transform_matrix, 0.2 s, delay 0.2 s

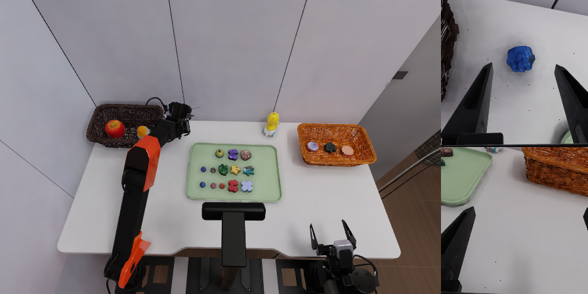R 127 -319 125, 100 7 -6, 8 -98 19, 94. L 555 217 67, 65 14 -75, 22 -98 0, 55. Camera -111 29 900, 56 0 -83, 2 -100 2
right matrix: 0.042 0.075 0.996 0.127 0.196 -0.978 0.065 -0.319 0.980 0.193 -0.056 0.125; gripper: 0.094
left matrix: 0.730 0.216 0.649 0.555 0.164 -0.976 0.141 0.217 0.664 0.004 -0.748 0.067; gripper: 0.055

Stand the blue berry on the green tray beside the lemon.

left matrix: 0.710 0.287 0.643 0.560 0.212 -0.958 0.193 0.219 0.671 -0.001 -0.741 0.052; gripper: 0.056
